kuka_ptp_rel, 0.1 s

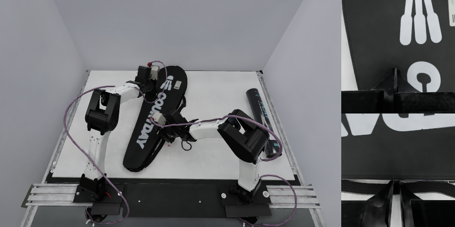R joints 46 108 56 7 -12 -13, 269 43 17, 29 64 -71, 92 -38 3, 7. L joints -19 132 97 -6 5 -3, 558 98 47, 70 -32 -64, -36 -93 7, 0. Camera -163 -7 854, 57 1 -82, 1 -100 -1

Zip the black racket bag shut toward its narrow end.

R: PTP_REL {A1 1.07, A2 -0.31, A3 -0.50, A4 0.38, A5 0.67, A6 0.84}
R: GRIP(0.0)
